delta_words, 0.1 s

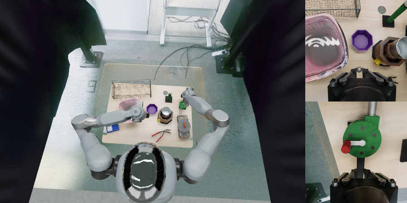R 317 1394 608, 8 93 37, -98 1 20, 18. L -46 1230 362, 15 97 21, 99 -14 -5, 15. Camera 1427, 1 93 37, 100 -1 0

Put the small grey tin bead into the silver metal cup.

R right 0 tipaway 0 close 18 L right 50 up 12 away 24 tipaway 3 cw 9 tipleft 1 close 15
